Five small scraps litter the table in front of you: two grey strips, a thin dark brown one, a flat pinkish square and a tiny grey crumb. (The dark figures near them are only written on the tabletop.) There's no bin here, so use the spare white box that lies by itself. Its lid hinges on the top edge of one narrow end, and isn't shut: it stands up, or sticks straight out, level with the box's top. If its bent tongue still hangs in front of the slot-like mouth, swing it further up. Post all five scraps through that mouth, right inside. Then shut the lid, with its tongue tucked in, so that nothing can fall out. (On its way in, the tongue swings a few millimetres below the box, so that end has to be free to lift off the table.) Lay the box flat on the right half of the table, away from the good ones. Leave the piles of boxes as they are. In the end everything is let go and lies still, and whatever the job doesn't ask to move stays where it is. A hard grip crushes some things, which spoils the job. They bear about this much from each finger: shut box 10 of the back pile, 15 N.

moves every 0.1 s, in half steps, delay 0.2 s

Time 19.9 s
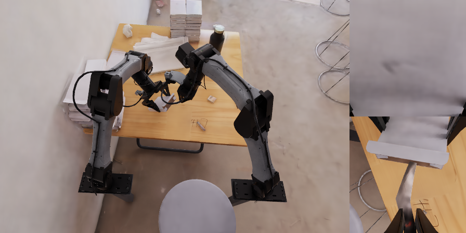C562 R505679365470595492537519591012 L487698372561569461553502585087

R494502501
R496502499
hold
hold
hold
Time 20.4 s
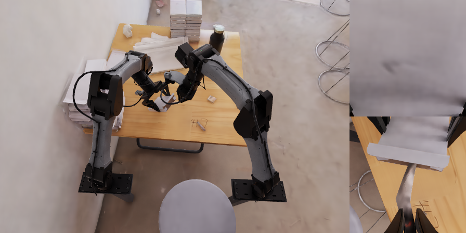C562 R505679365470595492536519591012 L487698372561569461553502585087

hold
R491512504
R482524511
R473534515
R472534517
R472530517
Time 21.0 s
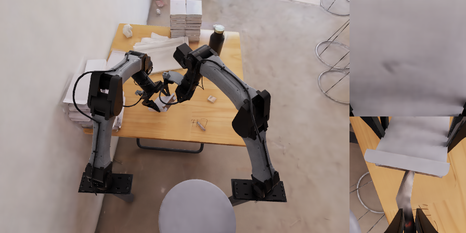C562 R503681366470595492536519591012 L487698372561569461553502585087

R472526519
R481518513
R490510508
R497500506
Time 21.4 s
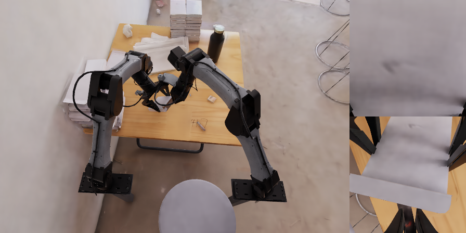C562 R498687369470595492536519591012 L487698372561569461553502585087

R499498504
R502500502500502498514
R502500500500502498514
R502500500500500498508
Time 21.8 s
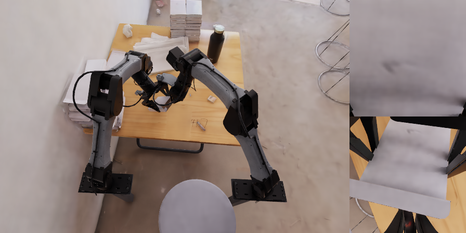C562 R497687369469595492536519591015 L487699372560569461553502585087

hold
R513492494
R523486488
R551478479502504500500
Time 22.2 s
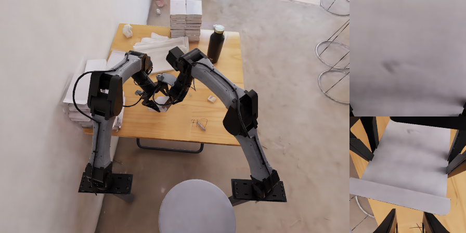C562 R497687369469595492536519591025 L487699372560569461553502585087

R574462475508508503500
R577442478513510506500
R587450494521520510500
R595478503523528508500
